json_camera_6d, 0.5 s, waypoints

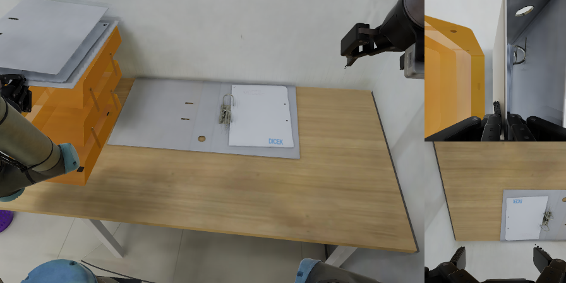R 293 -143 540, 9 17 98, -99 -6 10, 87. L -503 -178 808, 7 -79 61, -5 -61 -79, 5. Camera 774, -5 -62 -78
{"right": {"position": [0.293, -0.143, 0.540], "rotation": [-0.078, 0.984, -0.161, -0.993, -0.062, 0.102], "gripper": 0.087}, "left": {"position": [-0.503, -0.178, 0.808], "rotation": [-0.997, -0.024, 0.077, -0.046, -0.610, -0.791], "gripper": 0.005}}

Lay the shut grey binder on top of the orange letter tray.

{"right": {"position": [0.293, -0.143, 0.540], "rotation": [-0.078, 0.984, -0.161, -0.993, -0.063, 0.102], "gripper": 0.087}, "left": {"position": [-0.510, -0.174, 0.814], "rotation": [-0.997, -0.022, 0.074, -0.046, -0.603, -0.796], "gripper": 0.000}}
